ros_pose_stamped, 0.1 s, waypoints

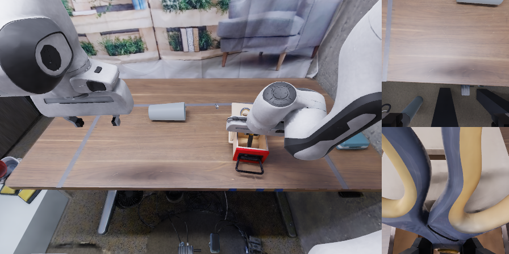R 463 -213 111, 38 -8 -92, -17 -99 1, 23. L 331 253 313, 1 -1 -100, 2 -100 1, 78. Camera 14 19 628, 68 0 -73, -1 -100 -1
right_pose: {position: {x: 0.4632, y: -0.2132, z: 0.1115}, orientation: {x: 0.977, y: -0.081, z: 0.195, w: 0.023}}
right_gripper: {position: 0.0234}
left_pose: {position: {x: 0.3310, y: 0.2525, z: 0.3127}, orientation: {x: 1.000, y: 0.012, z: 0.005, w: 0.004}}
left_gripper: {position: 0.0780}

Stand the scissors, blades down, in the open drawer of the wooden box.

right_pose: {position: {x: 0.4651, y: -0.2105, z: 0.1114}, orientation: {x: 0.977, y: -0.077, z: 0.199, w: 0.017}}
right_gripper: {position: 0.0000}
